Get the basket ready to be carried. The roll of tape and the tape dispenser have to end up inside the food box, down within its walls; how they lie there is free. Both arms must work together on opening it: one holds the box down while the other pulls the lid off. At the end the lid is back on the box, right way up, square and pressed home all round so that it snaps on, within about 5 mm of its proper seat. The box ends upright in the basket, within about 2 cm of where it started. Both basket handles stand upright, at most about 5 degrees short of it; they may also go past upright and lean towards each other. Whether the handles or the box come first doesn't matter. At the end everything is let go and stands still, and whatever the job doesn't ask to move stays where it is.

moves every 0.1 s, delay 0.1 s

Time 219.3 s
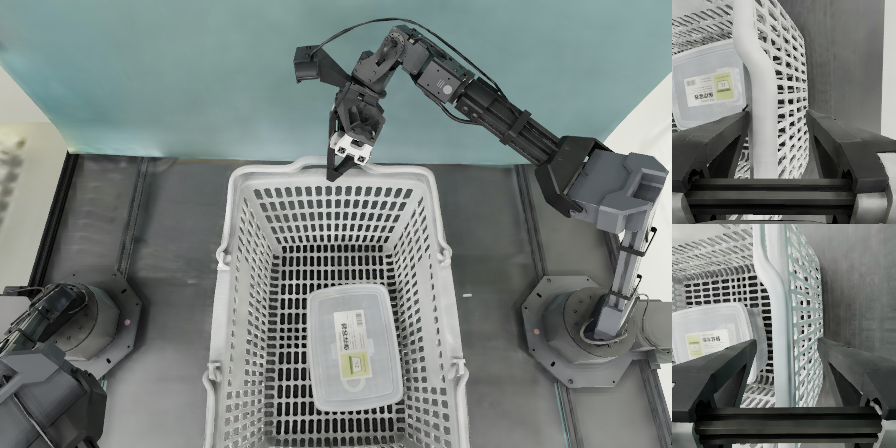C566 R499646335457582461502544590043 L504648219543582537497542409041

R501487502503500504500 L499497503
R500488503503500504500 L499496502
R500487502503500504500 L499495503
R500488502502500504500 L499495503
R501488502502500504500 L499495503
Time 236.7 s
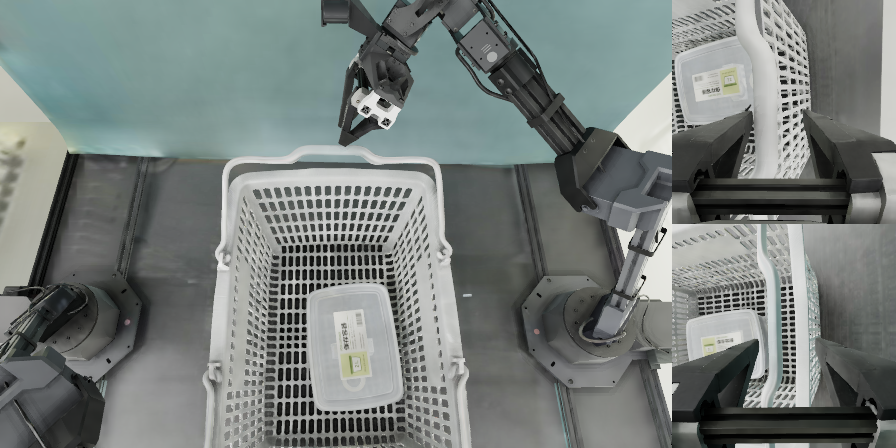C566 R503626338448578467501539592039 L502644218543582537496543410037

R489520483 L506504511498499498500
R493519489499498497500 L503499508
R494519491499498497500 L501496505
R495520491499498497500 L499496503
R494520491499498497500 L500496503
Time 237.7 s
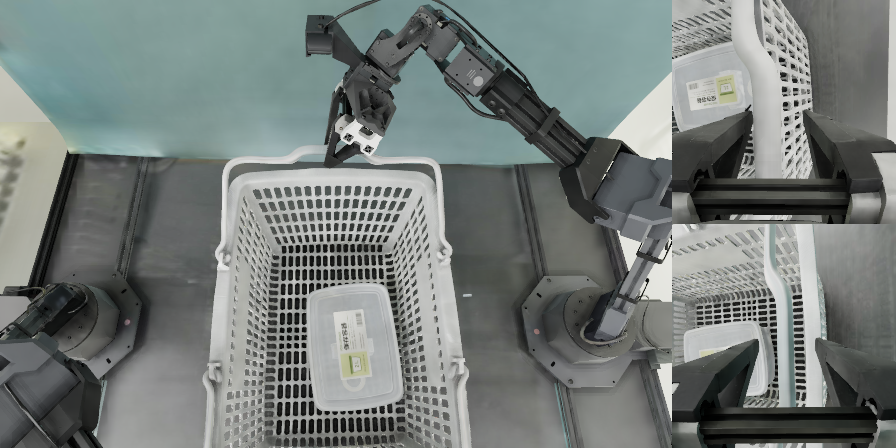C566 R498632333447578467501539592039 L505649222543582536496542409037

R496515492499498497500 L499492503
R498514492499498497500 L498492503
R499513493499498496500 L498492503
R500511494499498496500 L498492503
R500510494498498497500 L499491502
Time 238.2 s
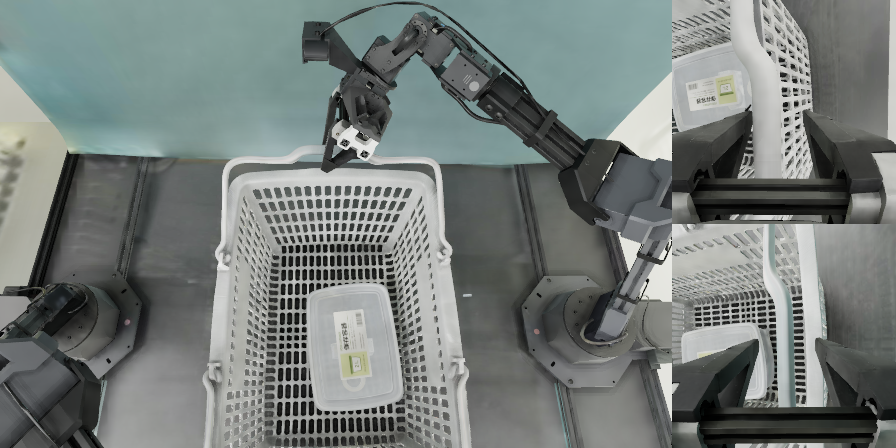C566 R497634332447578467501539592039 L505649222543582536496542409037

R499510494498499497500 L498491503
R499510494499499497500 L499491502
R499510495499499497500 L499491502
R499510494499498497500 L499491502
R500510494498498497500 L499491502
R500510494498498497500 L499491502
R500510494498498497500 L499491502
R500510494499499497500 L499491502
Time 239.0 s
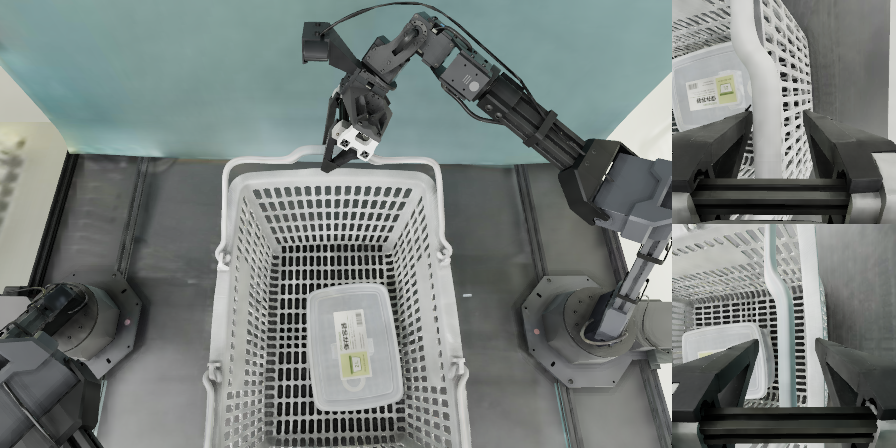C566 R497634332447578467500539592039 L505649222543583536496542409037

R500510495499499497500 L499491502
R500510495499499497500 L499493501
R500510494499498497500 L500495500
R500511494498498496500 L500497500
R500510494499498497500 L500497500
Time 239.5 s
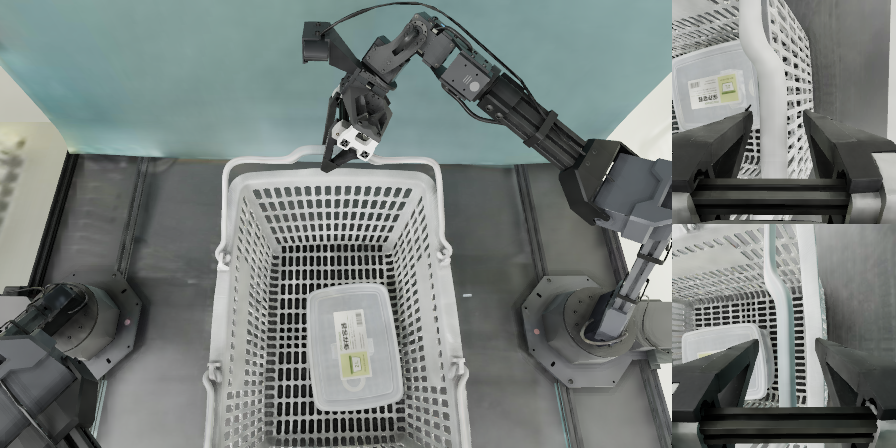C566 R497634332446578467501539592039 L504648222544582536497541409037

R500510494499498497500 L500497500
R499510495499499497500 L500497500
R499510495499498497500 L500498500
R499510495499498497500 L500497500
R499510494498498497500 L500497500
R499510494498498497500 L500497500
R499510495499499497500 L500497500
R499510495499499497500 L500497500
R499510495499499497500
R500510494499498497500
R500510494498498497500
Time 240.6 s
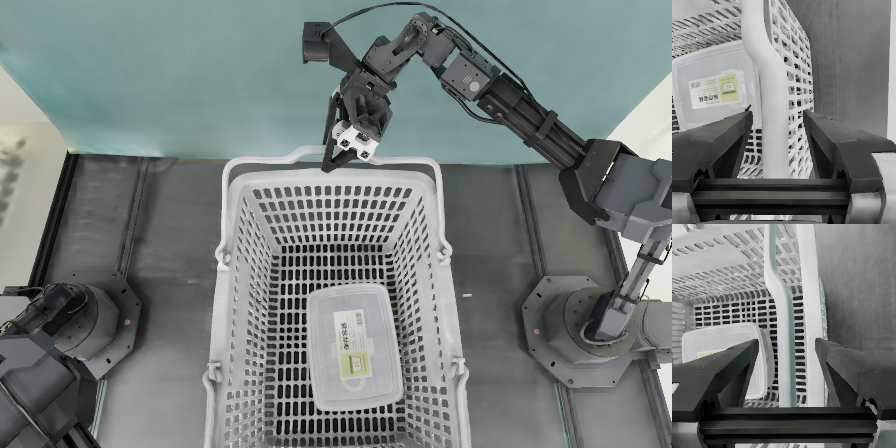C566 R497634332447578467501539592039 L504647222544582536497541409037

R500510494499498497500
R500510494499498497500
R499510495499498497495 L500500500500499500495
R499510495499498497495 L500500500500499500495
R500510494499498497492 L501501500500500500492
R500510494499498497492 L501502500501500500492
R499510495499498497492 L500502499501500500492
R499510495499498497492 L501502499500500500492
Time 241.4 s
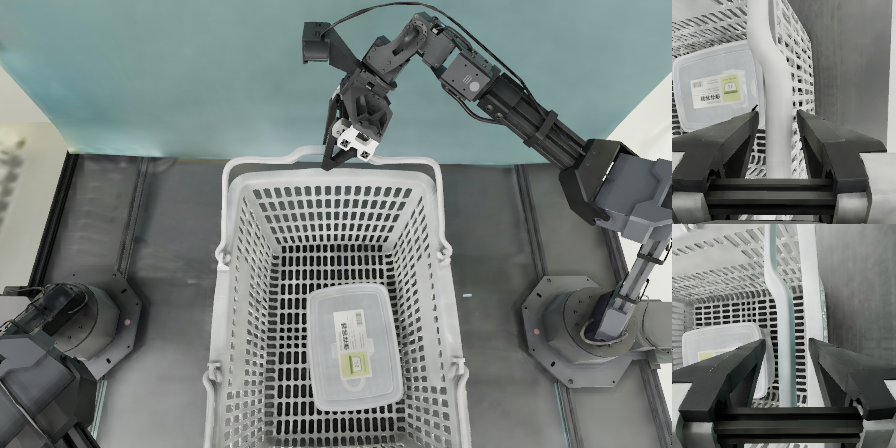C566 R497634332447578467501539592028 L504646223544582536499541409026

R500510494499498497492 L500503499500501500492
R500510494499498497492 L500503499500500501492
R499510495499498497495 L500503499501500501492
R499510495499498497500 L499504499501500501493
R500510494499498497500 L500505499501501501494
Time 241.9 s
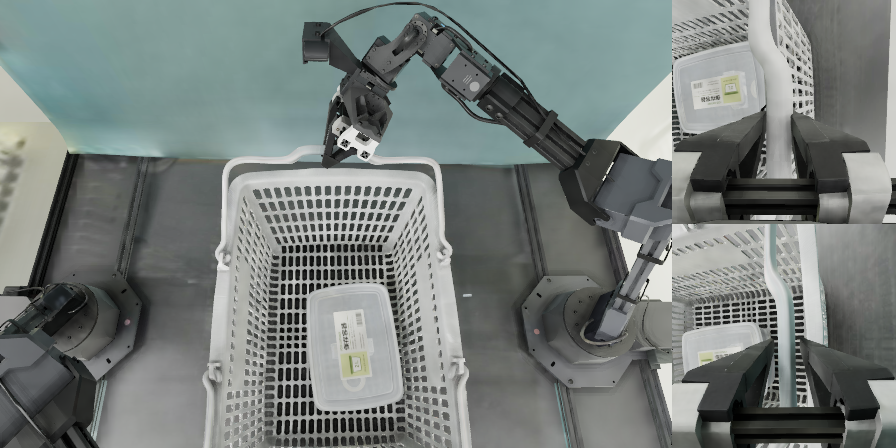C566 R497634332447578467501539592016 L504646222545582536499541409013

R500510494499498497500 L500505500501500501495
R499510495499498497500 L500505501501500501495
R499510495499498497500 L500506501501500501495
R500510494499498497500 L500505501501500501495
R500510494499498497500 L500505501501500501506
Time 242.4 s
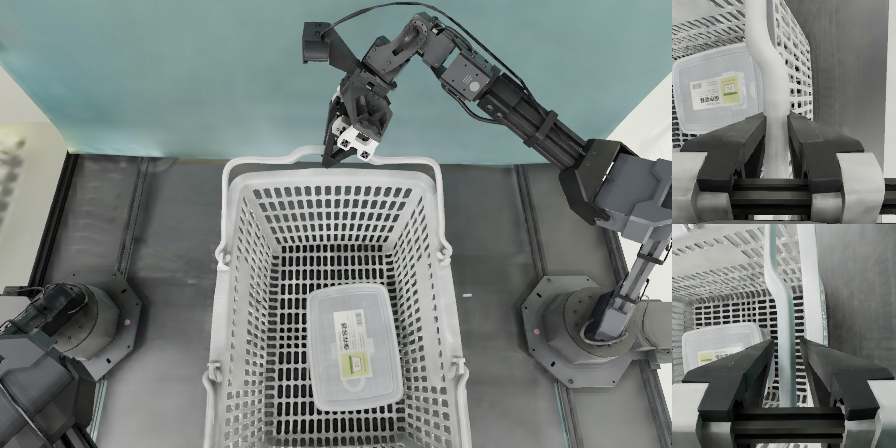C566 R497634332447578467501539592016 L504645222545582536499540409009

R499510495499498497500 L500505501
R499510495499498497500 L500505501
R500510494499498497500 L500505501
R500510494499498497500 L500505501
R499510495499498497500 L500505501
R499510495499498497500 L500504501
R500510494499498497500 L500503501
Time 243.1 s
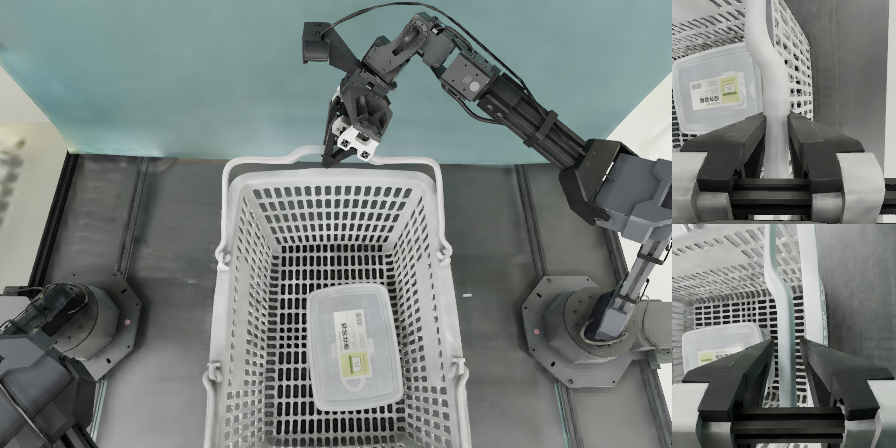C566 R497634332447578467501539592016 L504646222545582536498541409009

R500510494499498497500 L500502501
R499510495499498497500 L500502501
R499510495499498497500 L500502501
R500510494499498497500 L500502502
R500510494499498497500
R499510495499498497500
R499510495499498497500 L500493502
R500510494499498497500 L500487502500500499500
R500510494499498497500 L501481503499500498500
R499510495499498497500 L502479504499501497500
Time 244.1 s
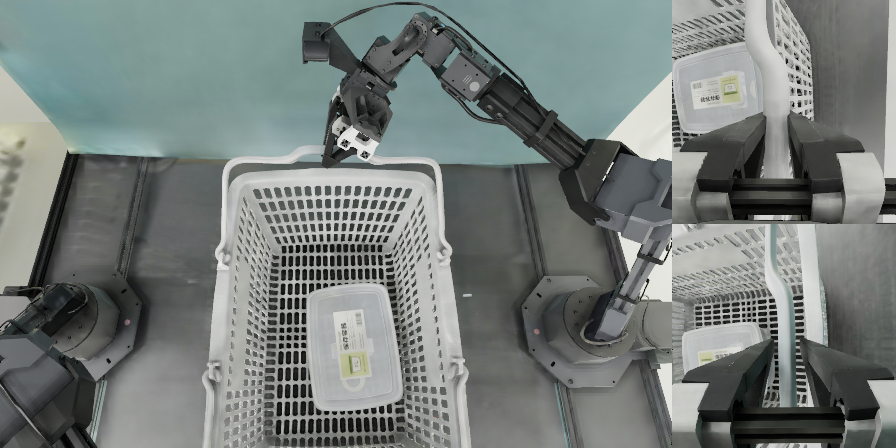C566 R497634332447578467501539592016 L504645222545582535498541409010

R499510495499498497500 L502476505499502496500
R500510494499498497500 L502474506499502496500
R500510494499498497500 L502472507498501495500
R499510495499498497500 L502475507498501496500
R499510495499498497500 L502479507499500496500
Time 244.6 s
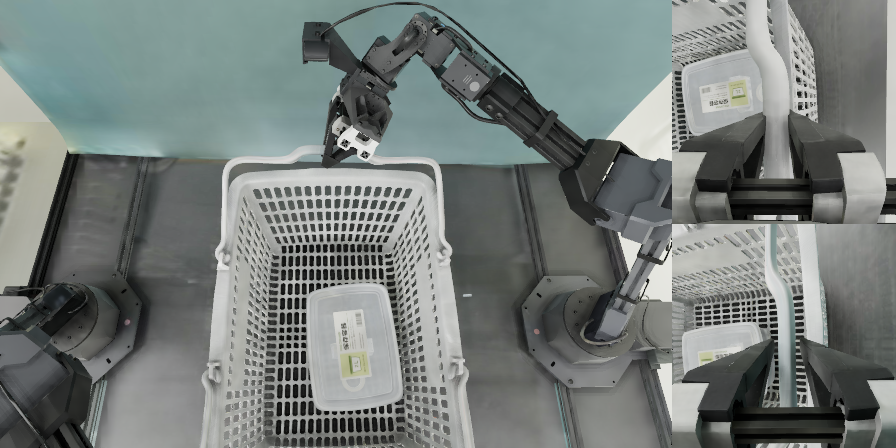C566 R497634332447578467501539592016 L504639223547581534497540408010

R500510494499498497500 L502481506499500496500
R500510494499498497500 L502484505499500497500
R499510495499498497500 L502486505
R499510495499498497500 L502488504
R500510494499498497500 L502490504
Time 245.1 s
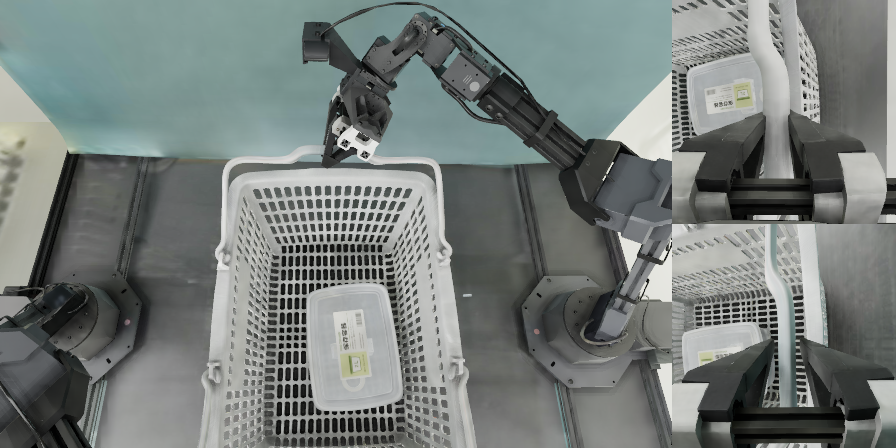C566 R497634332447578467501539592016 L504637224548581533497539408011

R500510494499498497500 L502490504500500497506
R499510495499498497500 L502491503
R499510495499498497500 L502493502
R500510494499498497500 L502495502
R500510494499498497500 L501495501
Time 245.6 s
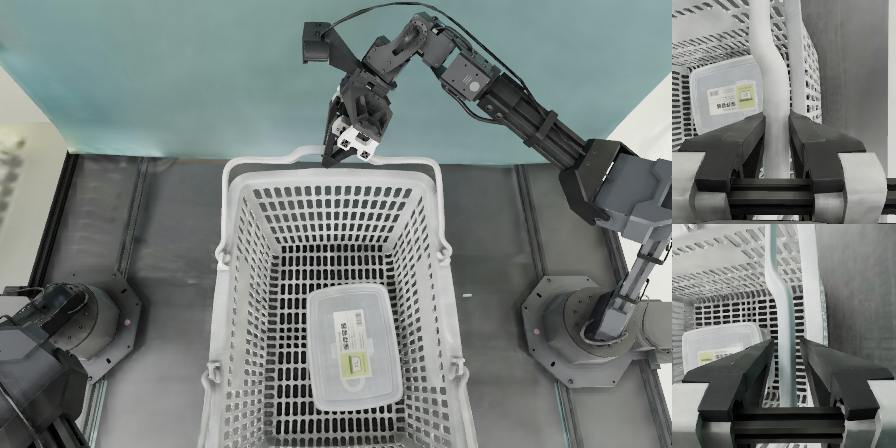C566 R497634332447578467501539592016 L504635224549580533498539408011

R499510495499498497500 L501495501
R499510495499498497500 L501495501
R500510494499498497500 L501495501
R500510494499498497500 L501495501
R499510495499498497500 L502496502
R499510495499498497500 L501497501
R500510494499498497500 L501498500
R500510494499498497500 L501498500
R499510495499498497500 L501498500
R499510495499498497500
R500510494499498497500
R500510494499498497500
R499510495499498497500
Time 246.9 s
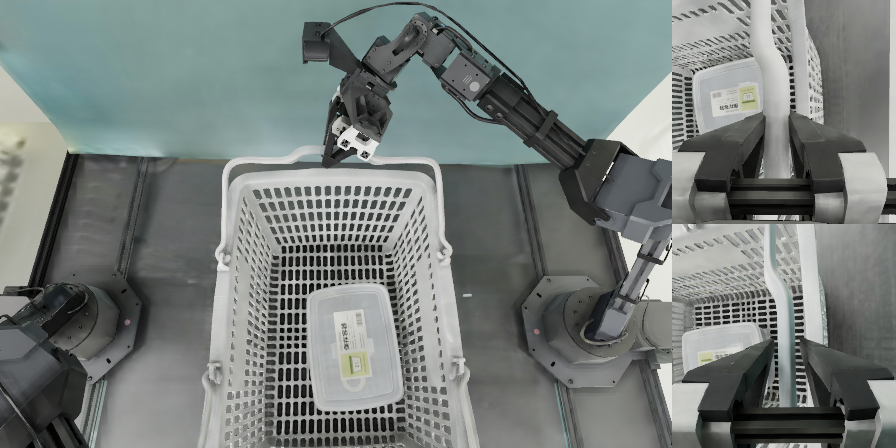C566 R497634332447578467501539592016 L505634225550580534499539408011

R499510495499498497500
R499508494499499497500 L502502502499500500514
R499506493 L504503504499501500505
R499498489499499499500 L504496509499501499500
R499491486500500501500 L502491511499502499500
R499482480501500502500 L502485518499501497500
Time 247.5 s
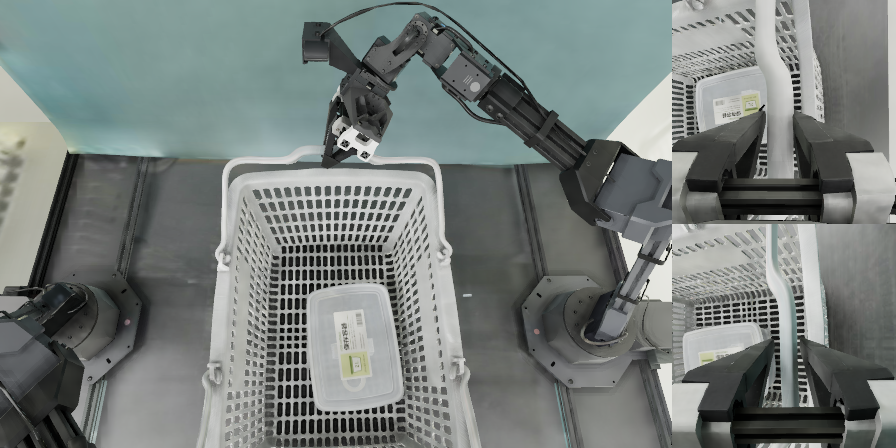C566 R497633331446578468501539592016 L506631226554578531498538407017

R498479475501500503500 L502483522498501497500
R498482471501500502500 L501484523498501497500
R497483468501500503500 L500486524499501498500
R498487465501500502500 L500490524499502498500
R497490464500500502500 L500492524499502498500
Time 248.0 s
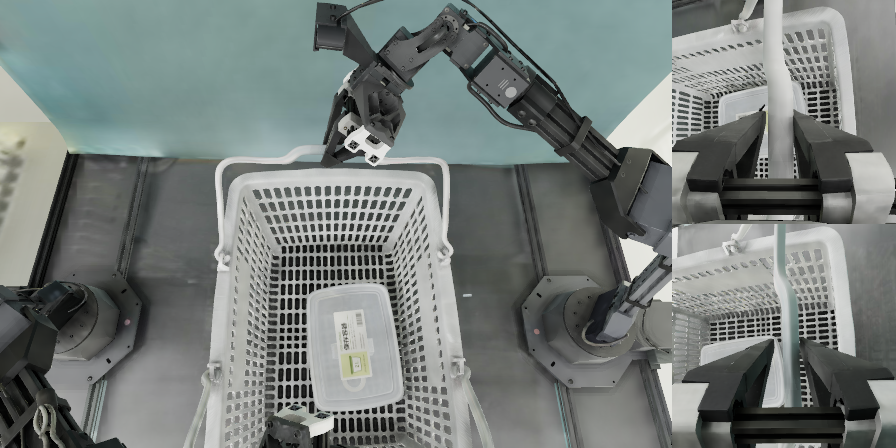C566 R497620324438574473501535594016 L507619237561574527499535406017

R497494462500500501500 L500495525498502498500
R497497462500500501500 L501498525498502499500
R497501462501500501500 L501501525498503499500
R497503462501500501500 L501503525498503498500
R497507473 L500507514
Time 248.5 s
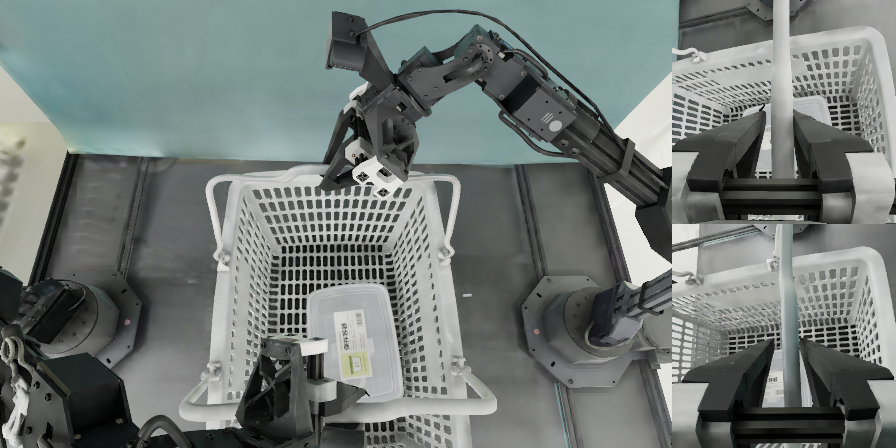C566 R497611310432569477500532595016 L507611251568570524500532405016

R497511476500500499500 L501511511499502501500
R496513479500501499500 L501512508499503501500
R496513481 L501514505
R496514481 L501514507
R497516483499499497500 L501515505499502502500
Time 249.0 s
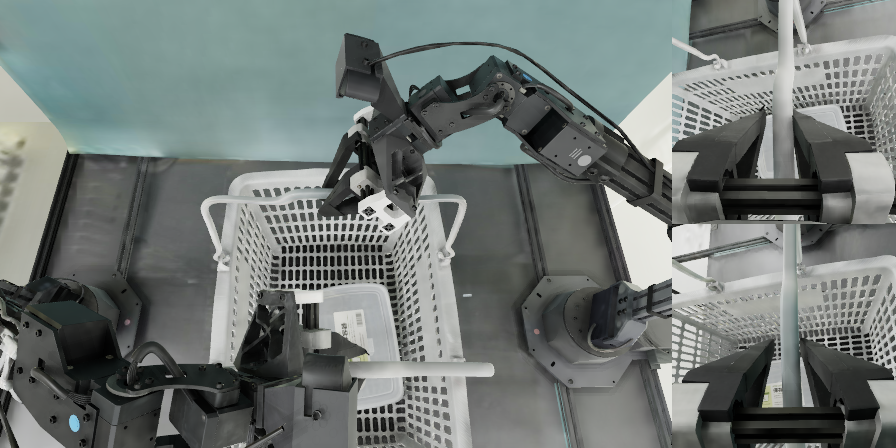C566 R497609301428566479500531595016 L507608259571566522500531405016

R497517483500500498500 L501515504
R497516486 L502516501499501503500
R497516487500499497500 L502516500499501503500
R496517489499499496500 L502517499499502502500
R496518488499500496500 L502517501
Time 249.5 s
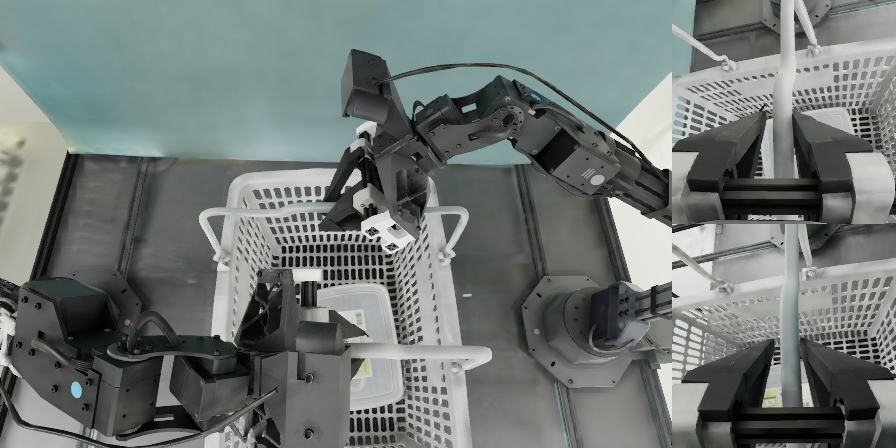C566 R497609297426564480500530595016 L507608263573565521500530405016

R496517489499499496500 L502517498499501503500
R496517489500499496500 L502517498499501504500
R496518490500499496500 L502517497499501504500
R496517492500499496500 L502517497499501504500
R496517493499499496500 L502517495500501504500
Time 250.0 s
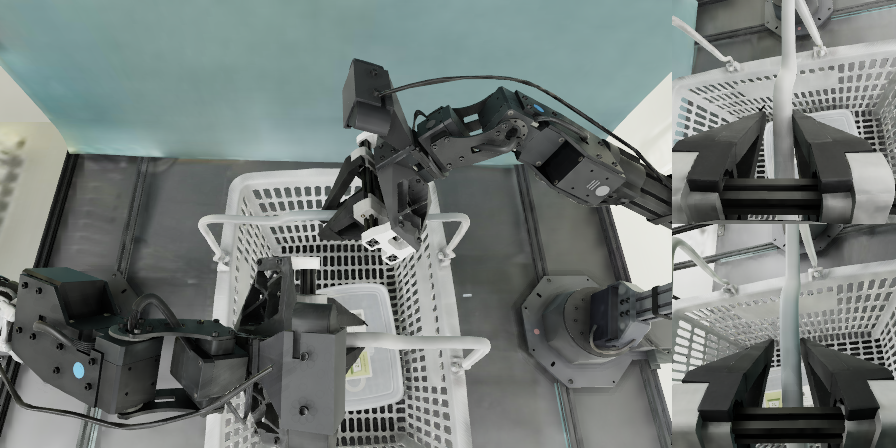C566 R497609294425564480500529596016 L507608265574564520501529404016

R497517495499499496500 L502517493500501504500
R497518496499499496500 L502517493500502504500
R496517496499499496500 L502516492500502504500
R496517496499499495500 L502517493500501504500
R496517496499499495500 L502517493499501504500
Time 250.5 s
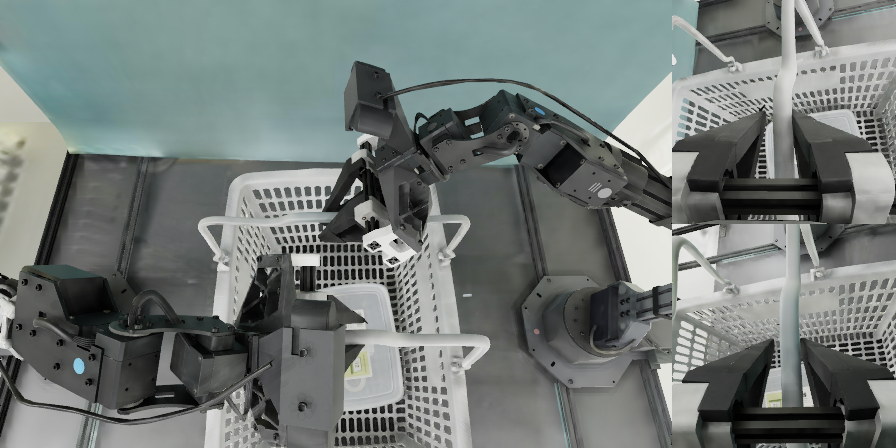C566 R497609294425563480500530595016 L507608266574564520500530405016

R496517496500499495500 L502517493499501504500
R496517497500499496500 L502517493499501504500
R496517496499499496500 L502517492499501504500
R496516496499499496500 L502517492500501504500
R496517496500499495500 L502518492500501504500
R496517496500499495500 L502517492499501504500
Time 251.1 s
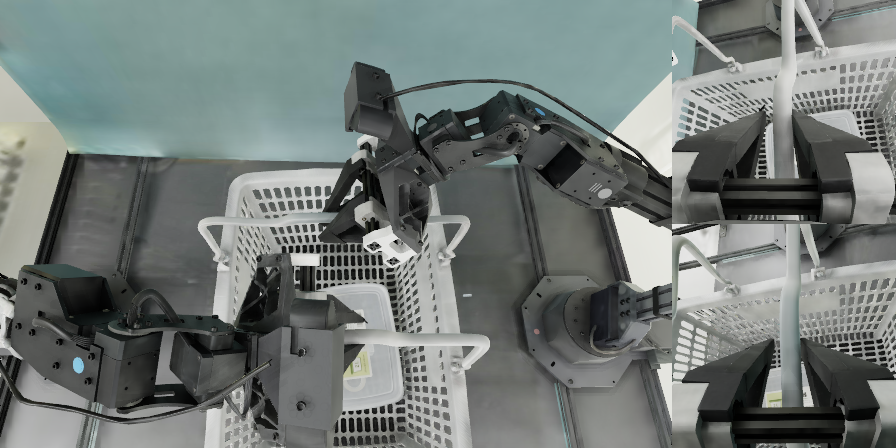C566 R497609294425563480500530595016 L507608266574564520500530405016

R496517497500499495500 L502517492499501504500
R496516496499499495500 L502517492499501504500
R496516496499499496500 L502517492499501504500
R495516497499499496500 L502517492499501504500
R495516497499499496500 L503518492499501505500
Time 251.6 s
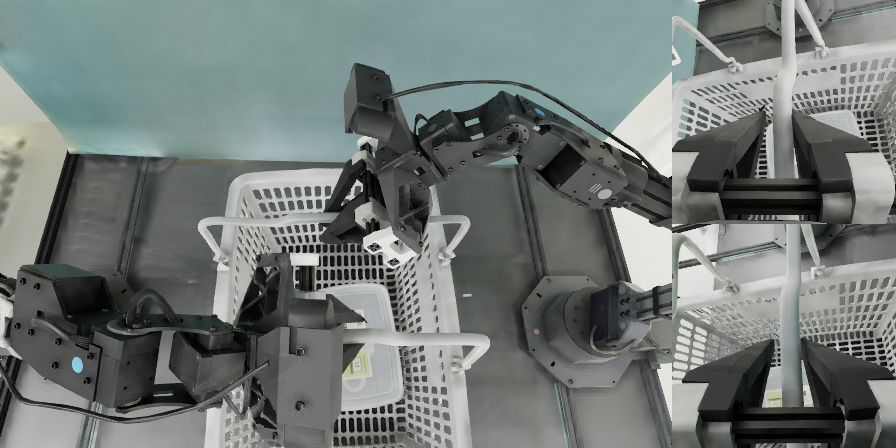C566 R497609293425564480500530596016 L507608266575563520500530405016

R496516497499500496500 L503517492499501504500
R496516497500500496500 L503517492499501504500
R496517497500499495529 L503518491500501504528
R496517497499499495529 L502517492500501504528
R496517497499499495517 L503517491499501505516
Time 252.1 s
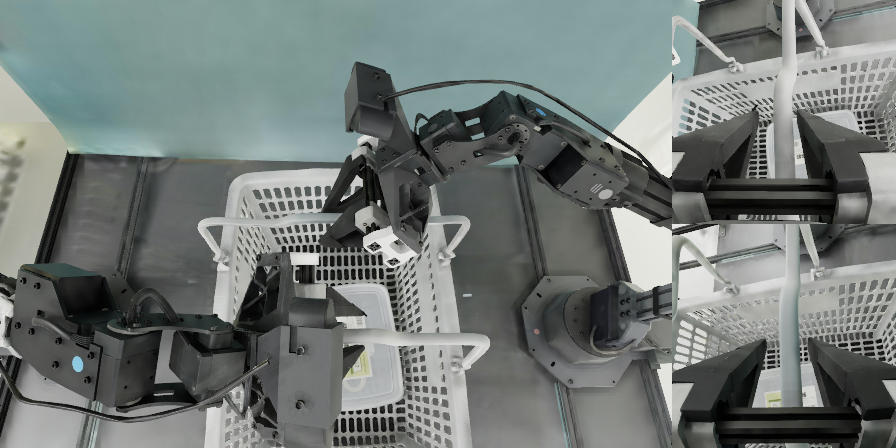C566 R497609293425563480500529596035 L507608266575563520500530405034

R496517497499499495500 L503518491499501505500
R496517497499499495500 L503517491499501504500
R495517498500500496500 L503516491499501504500
R495516498500500496500 L503517491499501504500
R504508500500500496500 L494509489499501504500
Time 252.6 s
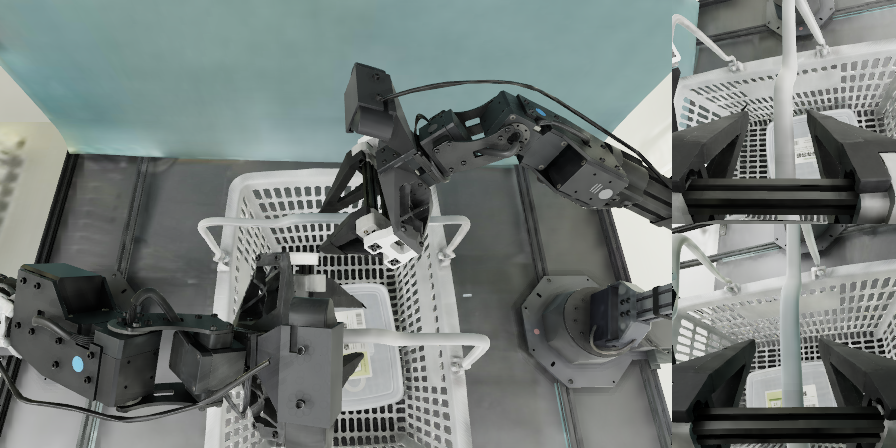C566 R497609293425563480500529596044 L507608266574564520500530405043

R514501501499499495500 L486501486499501504500
R520495504499499496500 L479494484500501504500
R521491508499500496500 L477490480499502503500
R523489508501501498500 L475490482498502502500
R525490505502500499500 L474491484497502501500
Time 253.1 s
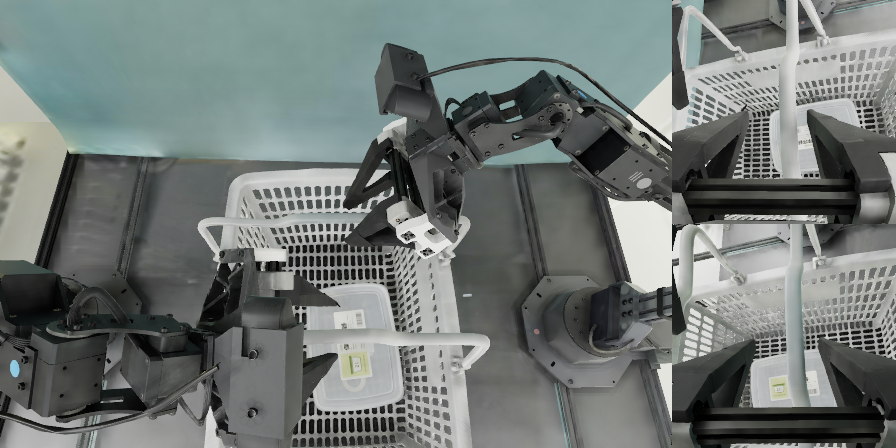C566 R505603294426564479499530595044 L499602265574564521501530405043

R529492501505500502500 L470495488494503498500
R531500499506501502500 L467500490493503497500
R520508500505501500500 L478508491494503499500
R519510501505501500500 L479511490494503499500
R523510501506502501500 L475511490493503499500
